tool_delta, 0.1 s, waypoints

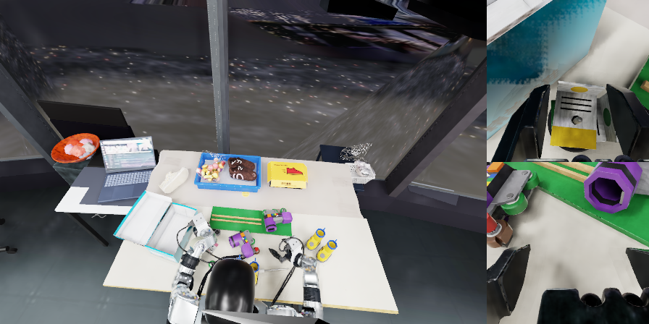R 193 980 384, -60 45 66, 78 15 61, 83. L -177 981 471, -38 65 66, 86 -1 51, 45. Camera 1019, 3 74 67, 100 -3 0

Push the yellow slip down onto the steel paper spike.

R500500500 L506500475499500499502
